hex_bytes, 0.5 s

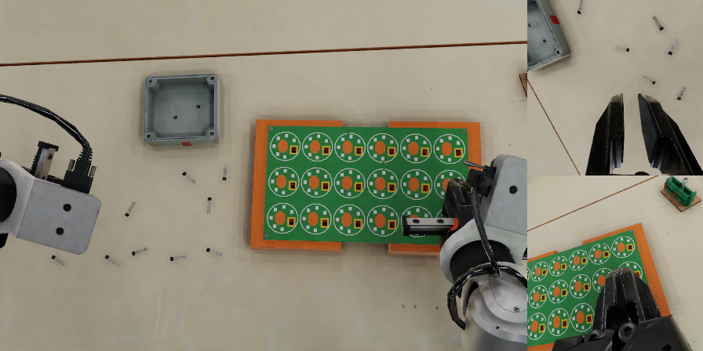R 127 627 154, -2 63 78, 100 5 -1, 1. L -244 625 146, 24 96 15, -32 23 -92, 14. Camera 690, -8 96 26, 100 8 0

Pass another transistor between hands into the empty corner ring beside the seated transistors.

7C58208367CE7E1802FFF6EB8858AF6586C186DD3A
